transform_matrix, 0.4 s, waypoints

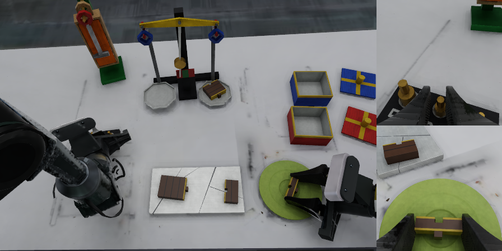R 185 -190 27, 37 73 -58, 89 -46 0, 45. L 336 257 38, 82 37 -45, 41 -91 -1, 15. Camera 17 -2 569, 52 5 -85, -2 -100 -7
right matrix: 0.264 0.890 0.370 0.185 0.512 -0.455 0.728 -0.190 0.817 -0.003 -0.577 0.027; gripper: 0.045
left matrix: 0.413 0.405 0.816 0.336 0.176 -0.914 0.365 0.257 0.894 -0.008 -0.449 0.038; gripper: 0.015

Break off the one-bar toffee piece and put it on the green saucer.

right matrix: 0.261 0.891 0.372 0.187 0.512 -0.455 0.729 -0.190 0.818 0.000 -0.575 0.027; gripper: 0.037
left matrix: 0.409 0.399 0.821 0.337 0.180 -0.917 0.356 0.256 0.895 0.002 -0.447 0.038; gripper: 0.014
